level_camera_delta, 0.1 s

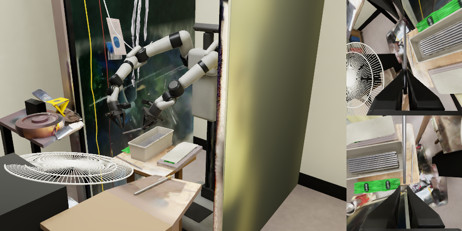R -266 689 1724, 35 88 -30, -66 0 -75, 15. L -143 651 1617, -55 84 5, 73 45 52, 7. Camera 853, 0 34 94, 100 0 0

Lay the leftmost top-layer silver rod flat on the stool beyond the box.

R500500500500500500499 L500501502500499500493
